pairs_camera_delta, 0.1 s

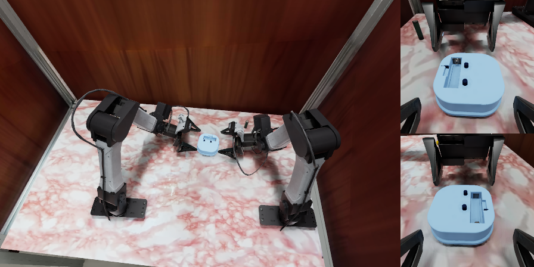R 96 36 931, -92 7 38, 16 -82 55, 97. L -19 24 940, 93 31 20, -16 82 -55, 97. Camera 849, 0 -54 -84

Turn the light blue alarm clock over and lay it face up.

R: position x=+0 y=+0 z=+0 rotation rx=-0.2 ry=+0.0 rz=+0.0 grip=+1 | L: position x=+0 y=+0 z=+0 grip=+1
